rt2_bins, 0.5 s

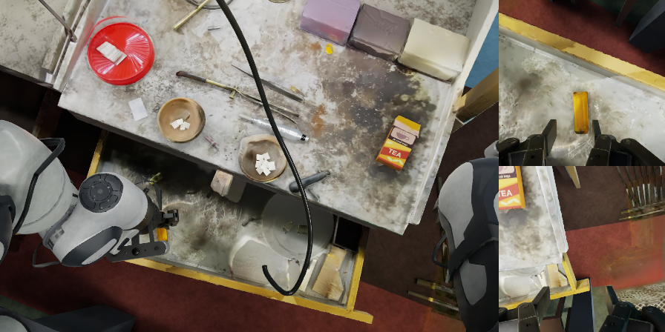R 514 -415 151, -13 2 -99, -14 -99 0, 66. L 338 144 -129, -4 -7 -100, -48 88 -5, 44. Camera 314 -98 968, 21 8 -97, 35 -94 0

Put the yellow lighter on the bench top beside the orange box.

0 128 128 128 128 128 128 65 128 128 118 128 128 128 128
